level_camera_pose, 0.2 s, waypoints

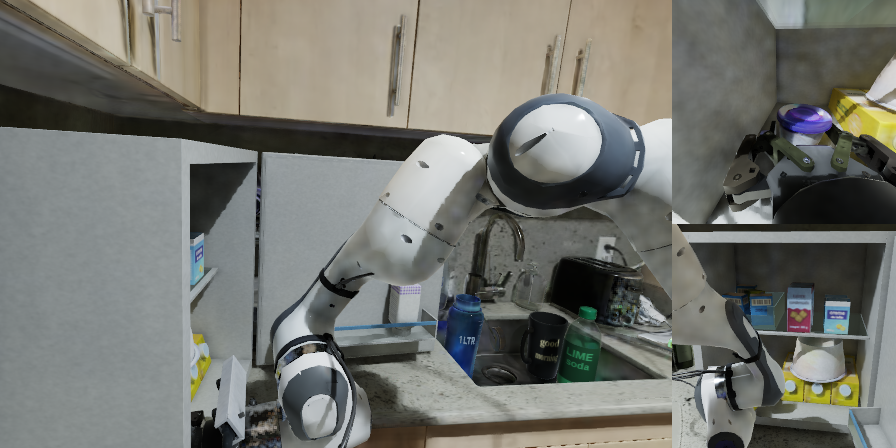R -265 421 423, -97 14 -22, -22 -1 97, 86. Camera 489, 1 17 99, 100 -6 0
R434605356403514478478499597086

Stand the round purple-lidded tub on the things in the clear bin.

R432606356404516479479500598087
